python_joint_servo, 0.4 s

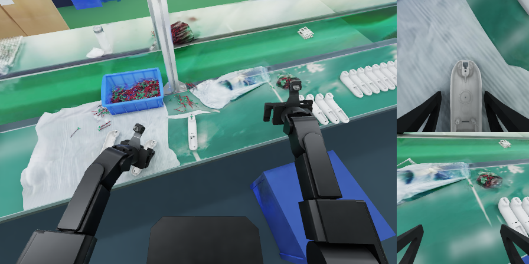R joints -7 8 0 -86 0 0 34, 618 -265 126, 86 -8 -51, -2 -99 13, 99. L joints -4 -17 -5 87 14 -18 -46, 487 228 19, 53 -22 -82, -38 -93 0, 56. Torso joints 20. Base. Camera 220 25 626, 50 1 -87, 0 -100 -1
right.servo_j([-0.120, 0.134, -0.004, -1.504, -0.006, 0.002, 0.589])
right.gripper.move(0.099)
left.servo_j([-0.070, -0.291, -0.085, 1.514, 0.236, -0.320, -0.801])
left.gripper.move(0.056)
torso.move(0.020)
base.move(0.000, 0.000, 0.000)

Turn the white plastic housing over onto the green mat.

right.gripper.move(0.057)
left.servo_j([-0.069, -0.289, -0.086, 1.514, 0.235, -0.320, -0.801])
left.gripper.move(0.027)
